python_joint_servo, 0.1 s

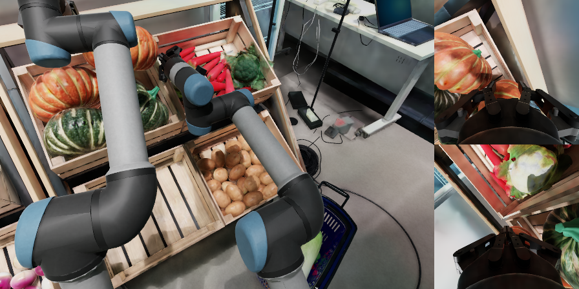R joints -148 -37 28 -164 -88 128, 754 395 1005, 82 56 -12, -43 46 -78, 1. L joints -161 -63 30 -101 -89 -74, 677 629 1102, 66 24 -72, 74 -4 67, 55. Camera -70 142 1459, 69 6 -73, 8 -100 0
right.servo_j([-2.577, -0.648, 0.485, -2.857, -1.536, 2.242])
right.gripper.move(0.001)
left.servo_j([-2.812, -1.102, 0.520, -1.761, -1.550, -1.291])
left.gripper.move(0.055)

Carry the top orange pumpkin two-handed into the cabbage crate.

right.servo_j([-2.569, -0.690, 0.525, -2.866, -1.518, 2.239])
right.gripper.move(0.000)
left.servo_j([-2.824, -1.109, 0.508, -1.736, -1.559, -1.294])
